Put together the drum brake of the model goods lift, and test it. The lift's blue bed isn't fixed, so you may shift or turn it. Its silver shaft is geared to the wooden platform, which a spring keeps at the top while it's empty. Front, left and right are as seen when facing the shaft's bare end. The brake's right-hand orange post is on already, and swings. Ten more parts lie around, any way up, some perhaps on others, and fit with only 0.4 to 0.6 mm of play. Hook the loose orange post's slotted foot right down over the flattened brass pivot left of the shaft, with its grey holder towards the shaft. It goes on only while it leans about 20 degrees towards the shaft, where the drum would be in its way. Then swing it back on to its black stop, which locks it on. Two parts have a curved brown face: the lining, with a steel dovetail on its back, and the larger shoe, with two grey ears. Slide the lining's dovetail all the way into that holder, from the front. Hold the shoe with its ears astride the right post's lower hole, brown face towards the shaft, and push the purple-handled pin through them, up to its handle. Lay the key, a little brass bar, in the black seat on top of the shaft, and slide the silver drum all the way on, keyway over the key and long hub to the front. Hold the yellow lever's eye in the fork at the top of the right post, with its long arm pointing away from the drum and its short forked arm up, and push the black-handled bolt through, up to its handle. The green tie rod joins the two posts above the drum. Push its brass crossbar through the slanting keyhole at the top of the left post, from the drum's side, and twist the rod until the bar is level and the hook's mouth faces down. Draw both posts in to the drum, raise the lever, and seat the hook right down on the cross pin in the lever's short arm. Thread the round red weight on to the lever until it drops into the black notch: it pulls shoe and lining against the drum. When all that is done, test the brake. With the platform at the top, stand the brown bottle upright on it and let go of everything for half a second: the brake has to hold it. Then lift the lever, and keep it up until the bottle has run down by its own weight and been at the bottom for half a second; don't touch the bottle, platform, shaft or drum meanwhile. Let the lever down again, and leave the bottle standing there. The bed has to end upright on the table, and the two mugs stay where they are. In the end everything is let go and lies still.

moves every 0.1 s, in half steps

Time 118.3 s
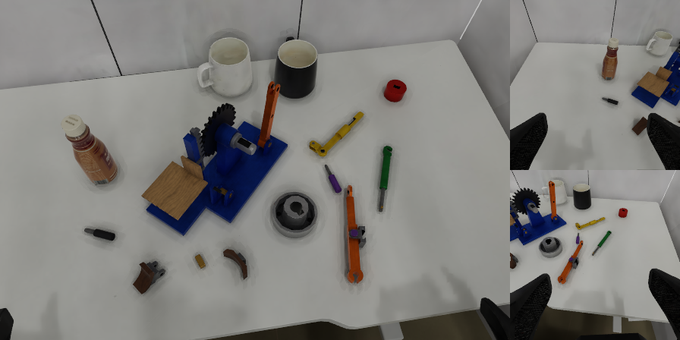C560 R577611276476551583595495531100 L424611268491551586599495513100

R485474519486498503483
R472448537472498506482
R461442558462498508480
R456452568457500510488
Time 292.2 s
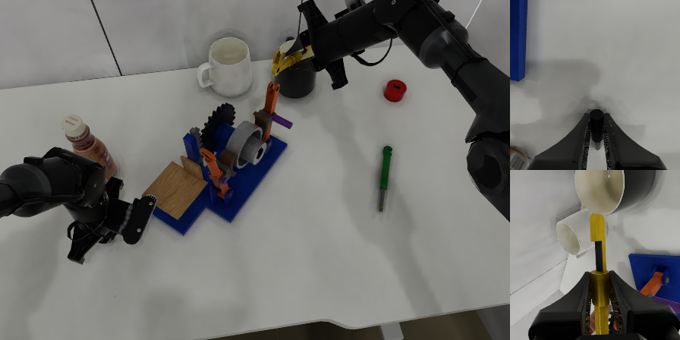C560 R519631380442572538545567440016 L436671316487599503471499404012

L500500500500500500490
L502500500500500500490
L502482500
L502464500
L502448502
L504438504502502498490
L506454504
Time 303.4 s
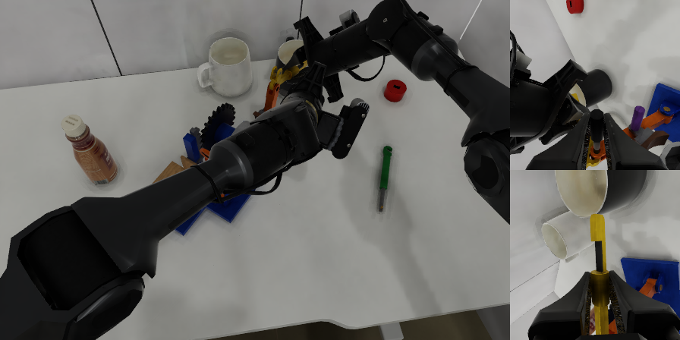C560 R518639379442573537546566440017 L522631360518565573463574443013

R500510500 L494500504
hold
hold
hold
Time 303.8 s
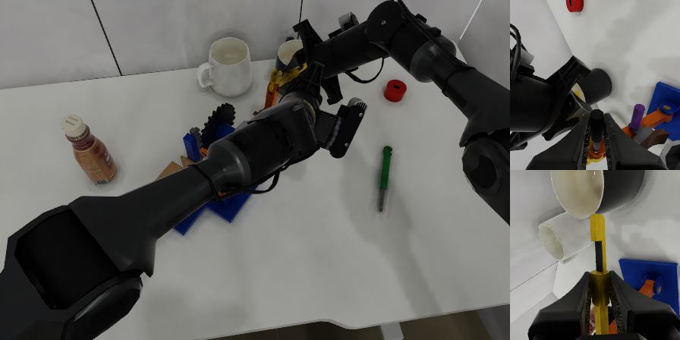C560 R518640378442573536546566440017 L522631360518565573463574443013

hold
L498498502500502502490
L496500504
L496500504498500500489
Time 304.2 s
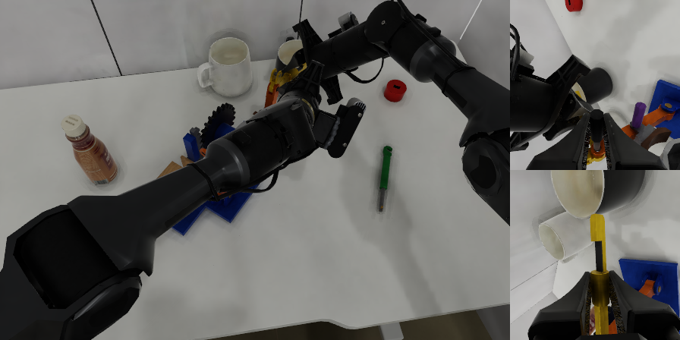C560 R518640378442573536546566441017 L521631361518565574462574444012

L498500502498500498489
L502498500498500498489
L504498498
L504498498
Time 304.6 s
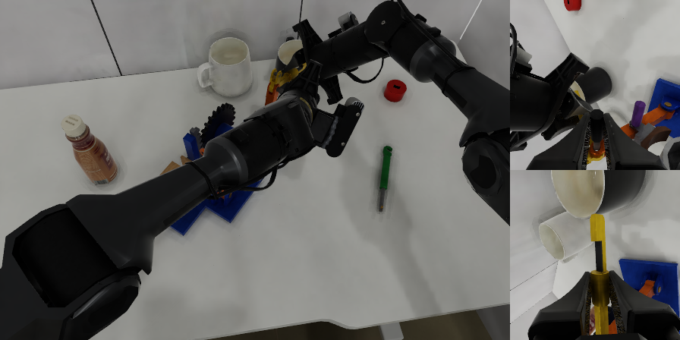C560 R518640378442573536546566441017 L521631361518566573461573444012

L504498500
L502498500
L502496500
hold
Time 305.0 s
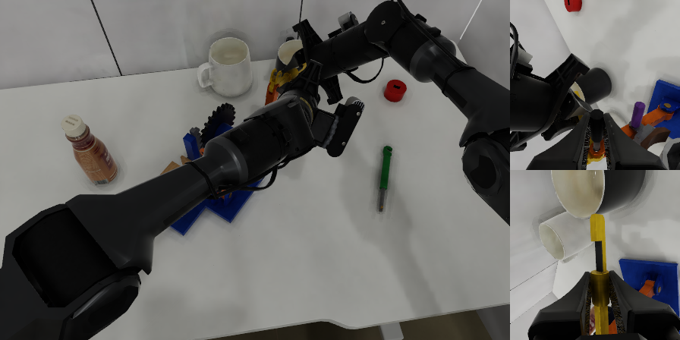C560 R518640378442573536546566441017 L521631361519566573462573443012

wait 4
L498502500
L496502502
L496502502
L494502504
L492504504
L492504504
L492504504
L494504502
L494504502
L494502502
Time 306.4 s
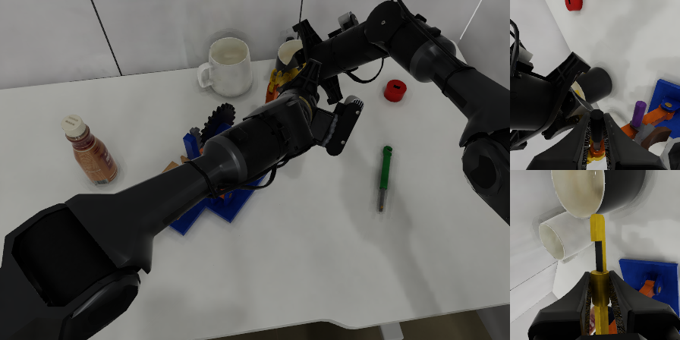C560 R518640378442573536547566441017 L521631361519566573462573443012

L494502502
hold
hold
hold
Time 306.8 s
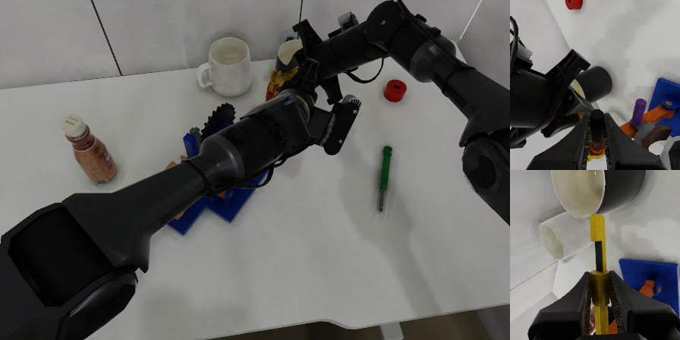C560 R518640378442573536547566441017 L520631361519566573463573443012

hold
L498502502
L496500504
R502500500 L496500504
L494500506
R502502502 L496500504
R502502502
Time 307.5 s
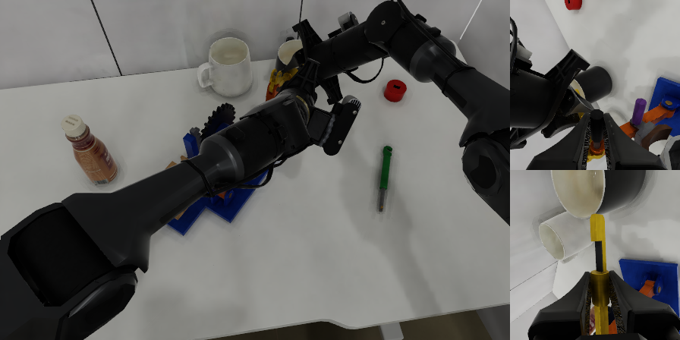C560 R518640378442573536547566441017 L520631361519566573462573444012

R500500500
hold
hold
hold
hold
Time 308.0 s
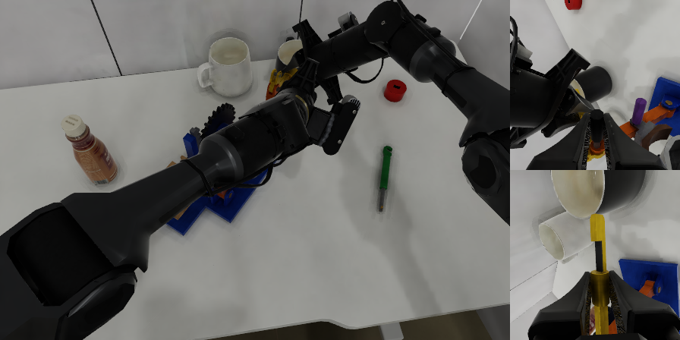C560 R518640378442573536547566441017 L520631361519566573462573444012

hold
L494500504
L490500507
L487500509
L483500513
L481500515
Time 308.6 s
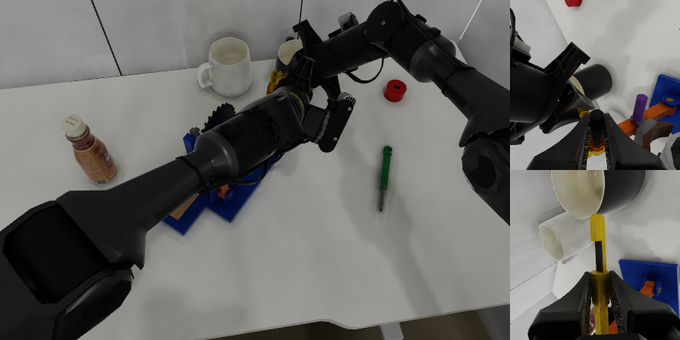C560 R518640379442573536547566441017 L518631363519566573462573443012

L483500513
L492500506
hold
hold
